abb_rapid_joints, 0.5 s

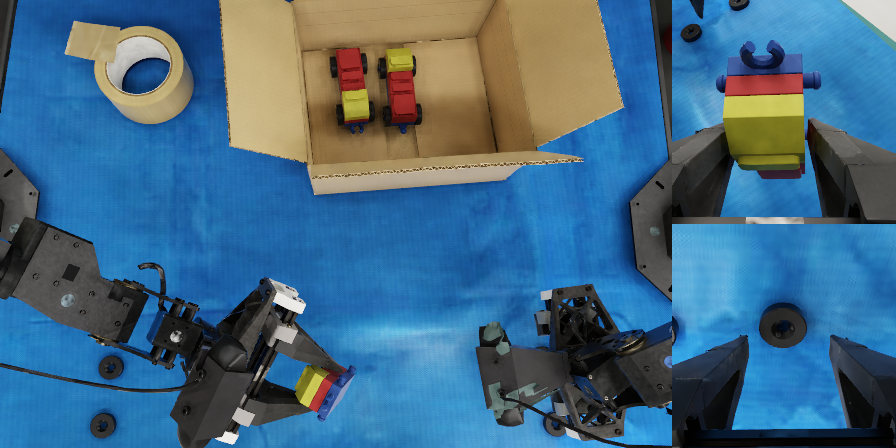R joints 34 -1 45 0 48 27, -148 -256 30, 2 -3 -100, 99 13 1, 41. L joints -21 9 41 -2 -25 17, -176 17 113, -32 -85 -43, -86 45 -24, 31. Camera -135 11 681, 21 -2 -98, 1 -100 2
T_ROB_R: MoveAbsJ [34.4,-0.8,45.1,0.3,47.8,26.8], vmax, fine, tool0;
T_ROB_R: g_MoveTo 41.4;
T_ROB_L: MoveAbsJ [-21.4,9.1,40.9,-2.1,-25.0,16.8], vmax, fine, tool0;
T_ROB_L: g_MoveTo 31.2;

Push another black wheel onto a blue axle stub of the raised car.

T_ROB_R: g_MoveTo 42.2;
T_ROB_L: MoveAbsJ [-21.8,10.0,45.2,-8.2,-40.8,-22.8], vmax, fine, tool0;
T_ROB_L: g_MoveTo 15.2;
